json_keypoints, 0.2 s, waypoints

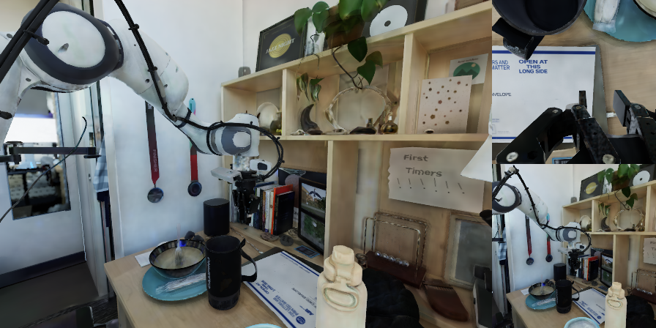R 632 71 207, -1 2 -100, 13 99 1, 35. Camera 164 -482 484, 65 75 -12, 76 -65 -1
{"arm": {"points": [634.0, 69.5, 326.6, 628.8, 44.3, 206.2, 635.7, 98.6, 207.0]}}

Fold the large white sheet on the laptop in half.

{"arm": {"points": [663.6, 77.4, 301.2, 659.4, 50.6, 181.1, 666.9, 105.0, 181.2]}}
